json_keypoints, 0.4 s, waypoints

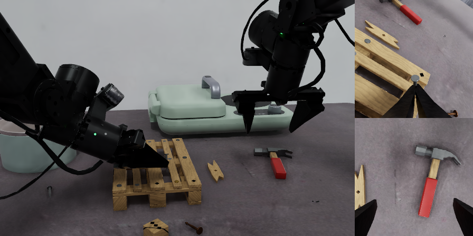R 375 -206 94, 35 1 -94, -1 -100 -1, 87. L 290 16 72, 13 -87 -48, -84 -35 41, 2. Camera -227 59 315, 94 -13 -30, -13 -99 0
{"right": {"points": [333.9, -207.0, 206.3, 375.8, -152.8, 94.3, 374.9, -259.6, 93.2]}, "left": {"points": [274.8, 120.6, 129.0, 280.9, 12.5, 76.2, 299.5, 20.2, 67.0]}}

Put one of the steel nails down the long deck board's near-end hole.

{"right": {"points": [333.9, -207.0, 206.5, 375.8, -152.2, 94.6, 374.9, -259.9, 93.3]}, "left": {"points": [280.5, 99.0, 126.3, 277.7, -12.7, 81.5, 297.3, -10.1, 78.3]}}
